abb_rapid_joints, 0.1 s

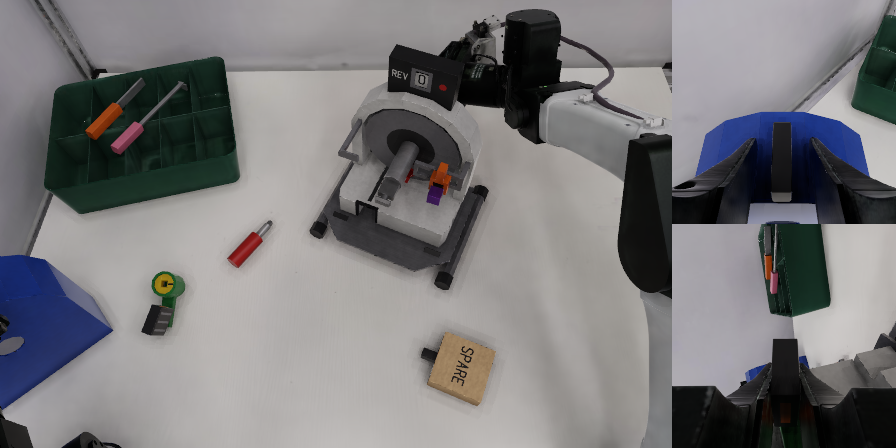R joints 12 135 100 10 -51 70, 529 -32 157, 39 88 -26, -10 -24 -97, 16. L joints 39 13 19 -11 -4 0, 178 466 220, 73 67 -9, 68 -74 2, 36. Camera -3 6 703, 50 7 -86, 4 -100 -5
T_ROB_R: MoveAbsJ [12.5,134.9,100.0,9.8,-51.3,70.4], vmax, fine, tool0;
T_ROB_R: g_MoveTo 16.0;
T_ROB_L: MoveAbsJ [38.9,13.0,18.9,-11.3,-3.7,-0.4], vmax, fine, tool0;
T_ROB_L: g_MoveTo 36.1;

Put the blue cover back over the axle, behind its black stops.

T_ROB_R: g_MoveTo 3.2;
T_ROB_L: MoveAbsJ [38.9,13.0,18.9,-11.1,-3.7,-0.2], vmax, fine, tool0;
T_ROB_L: g_MoveTo 0.0;
